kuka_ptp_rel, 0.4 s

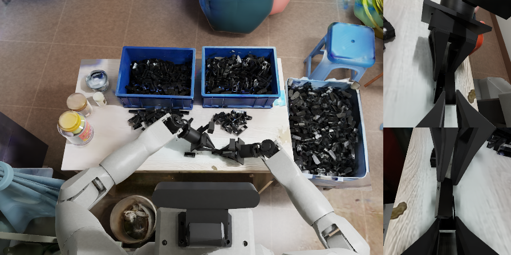R joints -5 -40 33 93 -12 -4 54, 459 -95 15, 9 86 -50, 99 -10 0, 19. L joints 34 33 -62 -86 28 29 60, 465 -50 57, -29 -77 -57, -92 7 38, 13. Camera 59 13 1268, 38 2 -92, 1 -100 -2

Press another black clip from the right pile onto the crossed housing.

R: GRIP(0.0)
L: PTP_REL {A1 0.14, A2 -0.79, A3 -0.52, A4 1.53, A5 -0.76, A6 -0.48, A7 -0.88}
L: GRIP(0.0)
